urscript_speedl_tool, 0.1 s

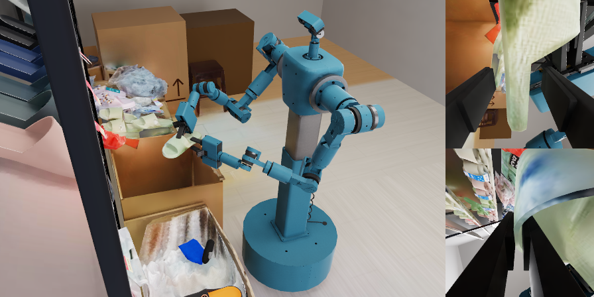R -202 990 1544, -24 40 -88, 26 90 34, 6. L -140 1040 1561, -81 -3 59, 1 -100 -4, 44. Base. Camera 1992, 0 56 83, 100 0 0

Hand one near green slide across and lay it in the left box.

speedl(in_tool([0.000, 0.000, 0.000, 0.00, 0.00, 0.00]), a=5) # right
rq_move(255) # right
speedl(in_tool([-0.007, 0.021, 0.029, -0.01, -0.04, 0.03]), a=5) # left
rq_move(255) # left
set_base([0.000, 0.000, 0.00])
